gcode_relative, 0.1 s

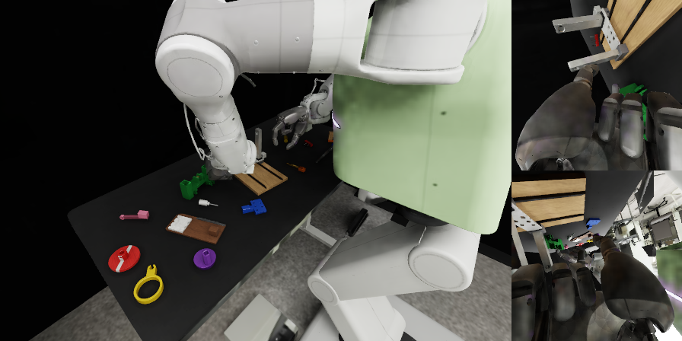R 353 -37 141, -10 61 -79, -81 -51 -29, 32, tips -47 -76 198, -44 -116 198, -24 -79 96, -4 -83 91, 16 -88 80. L 468 134 107, 26 -79 -56, 56 59 -58, 48, tips -48 67 199, -48 125 199, -25 76 99, -5 79 94, 14 82 85. Camera -67 610 564, 53 -62 -57, -76 -65 0

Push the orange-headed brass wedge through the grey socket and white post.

T1 G91 G1 X-12.0 Y-7.8 Z-14.8 A-4.5 B-3.1 C7.7 S34.8
T2 G91 G1 X0.0 Y0.0 Z0.0 A0.0 B0.0 C0.0 S47.2
